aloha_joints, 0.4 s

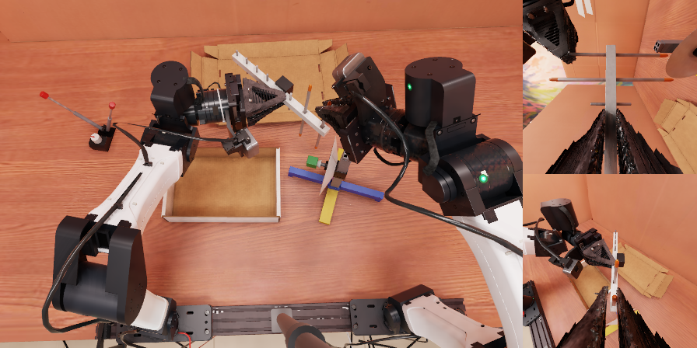R joints 18 73 87 -50 -25 -15, 313 -74 377, 58 62 -52, 72 -69 -1, 10. L joints -13 98 63 32 70 92, 377 -2 307, 12 -99 -1, -1 1 -100, 14. Camera 38 30 885, 33 0 -95, -3 -100 -1
[-0.233, 1.711, 1.104, 0.563, 1.219, 1.605, 0.15, 0.320, 1.270, 1.514, -0.877, -0.433, -0.255, 0.11]

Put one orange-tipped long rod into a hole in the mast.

[-0.234, 1.708, 1.100, 0.567, 1.213, 1.603, 0.00, 0.320, 1.256, 1.507, -0.878, -0.432, -0.258, 0.00]
